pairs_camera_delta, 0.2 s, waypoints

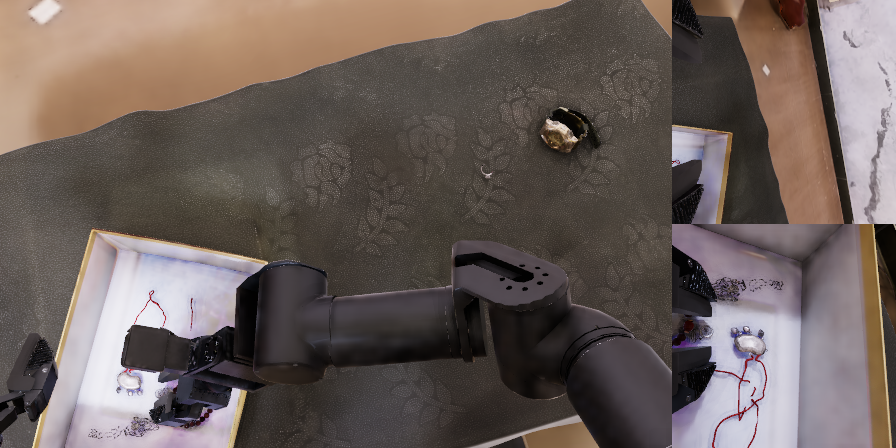R -241 232 1121, -58 32 75, 6 -90 43, 28. L -368 113 868, -2 -64 77, 100 1 3, 82. Camera 1165, 0 -26 -97

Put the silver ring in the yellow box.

R: position x=+7 y=-4 z=-12 rotation rx=+0.0 ry=+0.1 rz=+0.4 grip=+2
